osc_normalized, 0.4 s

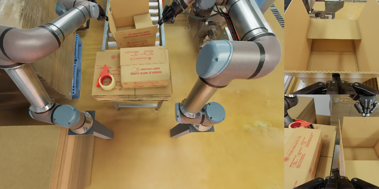R 540 -128 1169, -8 67 -74, 99 14 2, 1. L 665 220 1095, 10 -56 -82, -99 -15 -2, 0. Camera -182 -2 1822, 36 -1 -93, -2 -100 0

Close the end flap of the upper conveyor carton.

[0.000, 0.000, 0.000, 0.000, 0.000, 0.000, 1.00, 0.019, -0.148, 0.009, 0.000, 0.000, 0.000, 0.99]
